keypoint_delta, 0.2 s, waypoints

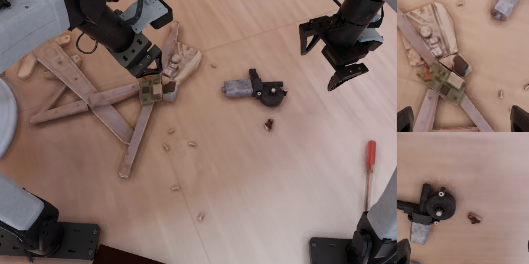R 255 552 455, -12 99 -1, 42 4 -91, 98. L -105 523 459, 35 89 30, 64 1 -77, 80. Camera 709, 0 88 48, 100 0 0

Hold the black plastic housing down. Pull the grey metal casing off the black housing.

R484520523501499504453494488 L534518516499497480531499491
